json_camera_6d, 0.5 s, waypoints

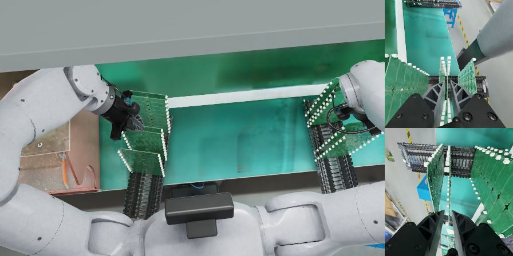R 512 -24 844, 50 28 82, -14 -91 39, 11. L -151 2 836, 47 41 78, -13 91 -40, 9. Camera 1117, 0 -21 -98
{"right": {"position": [0.512, -0.024, 0.844], "rotation": [-0.854, 0.313, 0.415, -0.142, -0.908, 0.394], "gripper": 0.011}, "left": {"position": [-0.151, 0.002, 0.836], "rotation": [0.870, -0.087, -0.485, -0.133, 0.906, -0.402], "gripper": 0.009}}

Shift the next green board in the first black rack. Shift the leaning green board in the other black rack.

{"right": {"position": [0.513, -0.017, 0.861], "rotation": [-0.854, 0.314, 0.415, -0.143, -0.908, 0.394], "gripper": 0.011}, "left": {"position": [-0.152, 0.010, 0.852], "rotation": [0.871, -0.085, -0.485, -0.136, 0.905, -0.403], "gripper": 0.008}}
